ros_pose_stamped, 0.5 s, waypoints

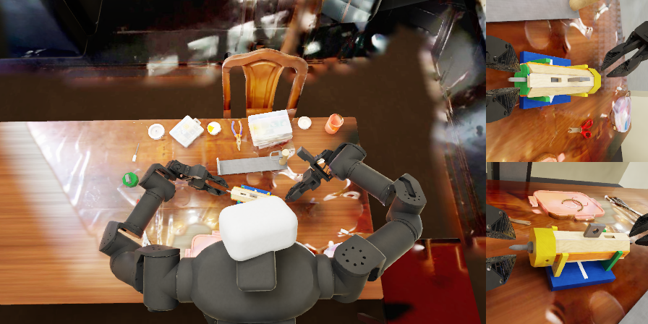R 293 -167 86, -43 65 -62, 69 -20 -69, 19. L 340 98 83, -22 -78 -58, -96 28 -2, 19. Camera 28 25 1325, 33 0 -94, -2 -100 0
right_pose: {position: {x: 0.2934, y: -0.1667, z: 0.0855}, orientation: {x: -0.774, y: -0.460, z: 0.021, w: 0.435}}
right_gripper: {position: 0.0193}
left_pose: {position: {x: 0.3404, y: 0.0977, z: 0.0826}, orientation: {x: 0.529, y: -0.714, z: 0.280, w: 0.363}}
left_gripper: {position: 0.0190}

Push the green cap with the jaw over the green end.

right_gripper: {position: 0.0204}
left_pose: {position: {x: 0.3553, y: 0.2501, z: 0.1080}, orientation: {x: 0.434, y: -0.854, z: 0.263, w: 0.113}}
left_gripper: {position: 0.0198}
